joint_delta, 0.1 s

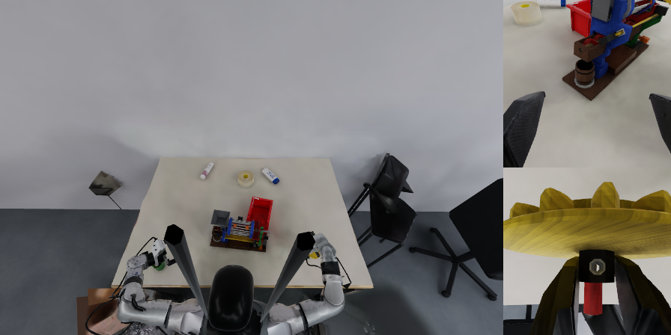R joints -66 -84 52 22 -13 -26 67, 318 -321 113, 31 -11 -95, 85 48 22, 22. L joints -47 107 -85 17 -105 -37 -71, 253 273 167, 58 -75 -32, -79 -61 2, 81. Camera -49 -47 1061, 65 3 -76, 6 -100 1

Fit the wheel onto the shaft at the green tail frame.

R500517479487577505521478 L500500500500500500500501
